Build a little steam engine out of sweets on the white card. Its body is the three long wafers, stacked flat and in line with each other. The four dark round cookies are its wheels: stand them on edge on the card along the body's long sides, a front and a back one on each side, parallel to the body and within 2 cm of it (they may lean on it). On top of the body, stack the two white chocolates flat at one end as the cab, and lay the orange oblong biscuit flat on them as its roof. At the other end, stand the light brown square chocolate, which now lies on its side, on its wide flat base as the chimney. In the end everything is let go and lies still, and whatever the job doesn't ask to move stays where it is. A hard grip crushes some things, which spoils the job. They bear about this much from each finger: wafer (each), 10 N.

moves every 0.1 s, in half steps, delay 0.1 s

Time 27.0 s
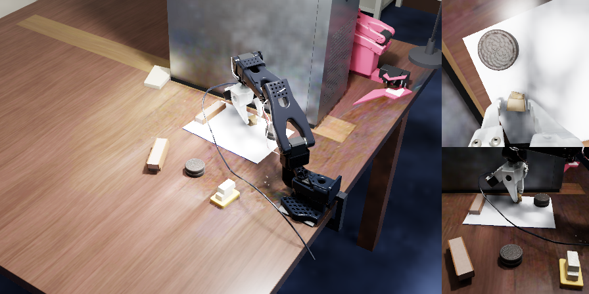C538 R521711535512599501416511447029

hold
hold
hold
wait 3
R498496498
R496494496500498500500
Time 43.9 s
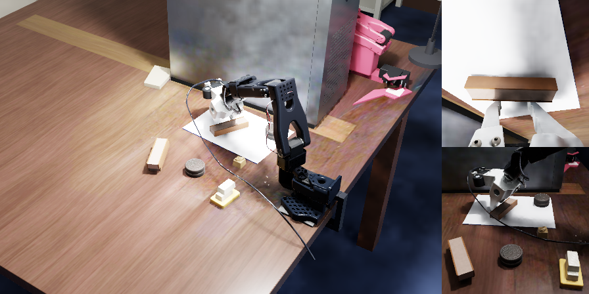C538 R504711535484588544410505458029

R508500490498500498500
R508500488496500498500
R510500488
R510500486496498496500
R510500486
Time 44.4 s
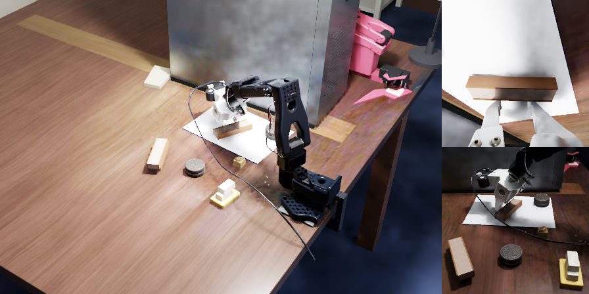C538 R506711532486590542410505458029

R506500492
R504500496
R502498500
hold
hold
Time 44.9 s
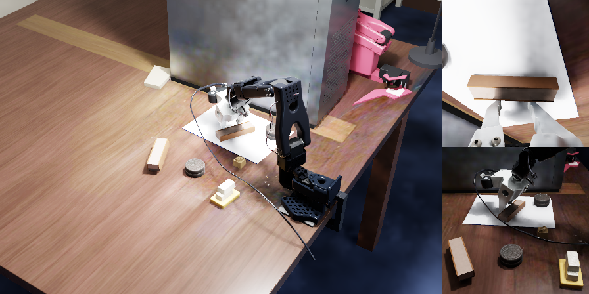C538 R507711531487590541410506458029

hold
R500478504504502502500
R500460508508504506500
R514454502518506510511
R530458497524508515511
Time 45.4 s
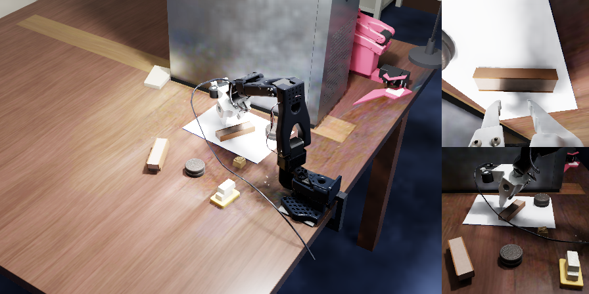C538 R508707531485589544409505459031

R540468491528510517518
R542474489530510515513
R542480487532510515512
R540484485532510515507
R538490483528510511500
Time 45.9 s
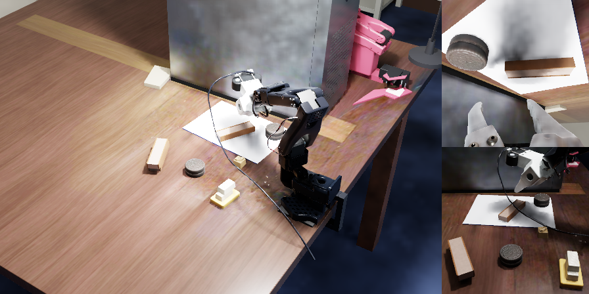C538 R519700528479572566405502468051

R532492485524510509500
R528494487520508506500
R516494494512504504500
R512500496508504502500
R512504494506504502500
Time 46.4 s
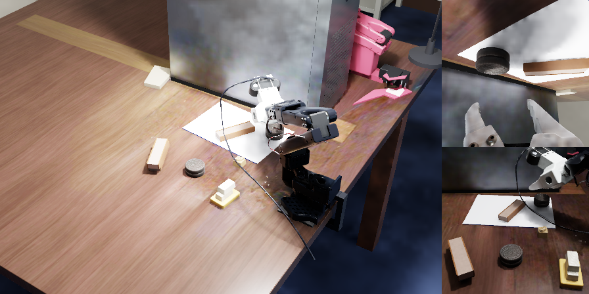C538 R526699525480560578403500475053

R512504494506504502500
R510502496508504502500
R512502496506504502500
R512504496506504502500
R508502498506504502500
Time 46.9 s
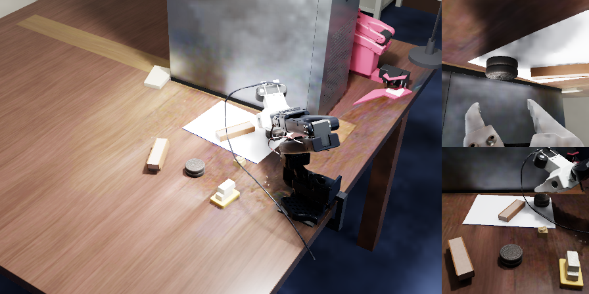C538 R529700523483557581402500479053

R504500498
hold
hold
hold
hold
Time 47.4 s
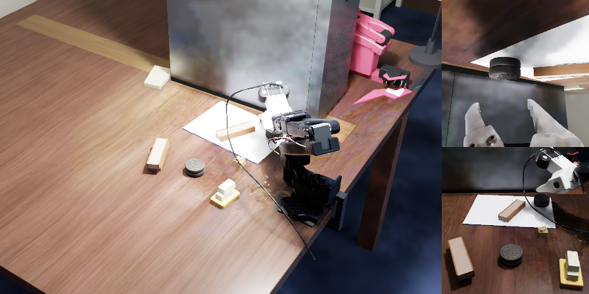C538 R530700523484555582402500481053

R500514504
R500526508502500498500
R502534504
R502522500
R500512506502500500500
R498508512508500502500
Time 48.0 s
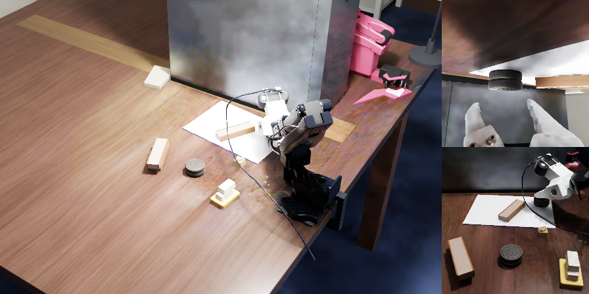C538 R530705524483553583402500480053

R500512506
R500510506502500500500
R500508510
R500510506
R500508504
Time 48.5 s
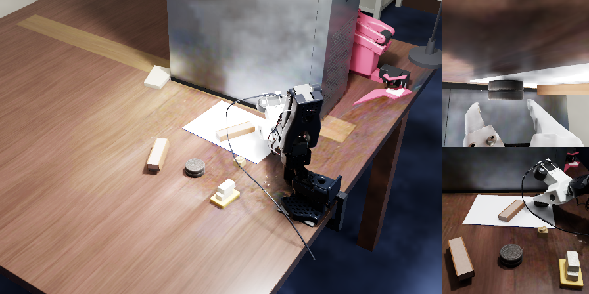C538 R530708525483551584402500480053

R498506506
R498504506502500500476
R500500504504500500476
R500498504502500500483
R498500502500500500490
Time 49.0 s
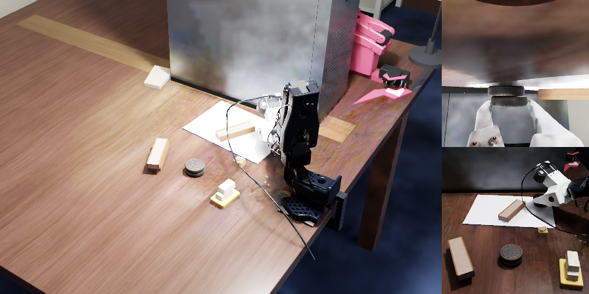C538 R530709526483550585402500480040

R498498502502500500490
R500498504502500500490
hold
hold
hold
hold
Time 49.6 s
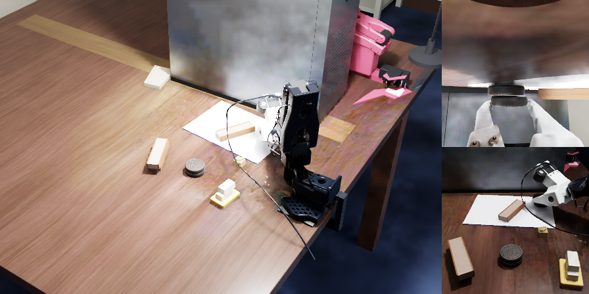C538 R530709526483550585402500480040

R494486500498498498490
R490474500496494494490
R486466508496490488490
R482470512492486484490
R480474514492484482490
R480484512488482480490
